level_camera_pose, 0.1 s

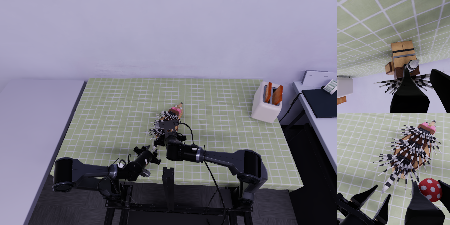R -19 802 417, -11 76 64, 99 0 16, 31. L -109 908 397, 26 63 73, -88 -16 44, 35. Camera 1016, -2 82 57, 100 2 0
R495701354489576564599500516031 L473727349526563573412484544035

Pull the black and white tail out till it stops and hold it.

R495701354489576564599500516000 L473728350525563573412484544034
